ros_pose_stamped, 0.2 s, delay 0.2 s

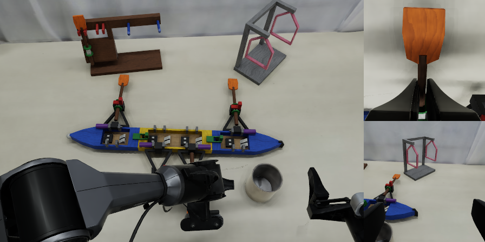R 181 -299 205, 97 1 -23, 3 -100 8, 100. L 219 -34 35, 30 3 -95, 1 100 4, 10. Camera -12 7 713, 52 -2 -85, -2 -100 2
right_pose: {position: {x: 0.1807, y: -0.2994, z: 0.2049}, orientation: {x: 0.784, y: 0.037, z: 0.619, w: 0.023}}
right_gripper: {position: 0.0998}
left_pose: {position: {x: 0.2187, y: -0.0338, z: 0.0355}, orientation: {x: 0.009, y: 0.989, z: 0.018, w: 0.149}}
left_gripper: {position: 0.0095}

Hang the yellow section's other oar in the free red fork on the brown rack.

right_pose: {position: {x: 0.1807, y: -0.2995, z: 0.2050}, orientation: {x: 0.784, y: 0.037, z: 0.619, w: 0.023}}
left_pose: {position: {x: 0.2233, y: -0.0348, z: 0.0368}, orientation: {x: 0.008, y: 0.988, z: 0.012, w: 0.156}}
left_gripper: {position: 0.0000}
